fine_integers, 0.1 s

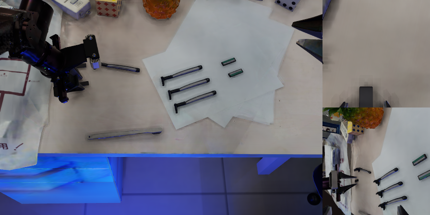R 411 -305 193, 48 74 -47, -3 -52 -85, 54. L 404 155 13, 9 -42 -90, -98 -21 0, 27. Camera -1 -1 697, 44 -5 -89, -1 -100 5
41093,-30483,19335,-20765,3245,-5192,5410,40395,15510,1257,21990,-17675,4884,2746

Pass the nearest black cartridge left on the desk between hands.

41117,-30493,19333,-20763,3244,-5204,5548,40408,15513,1139,21969,-17775,4811,0
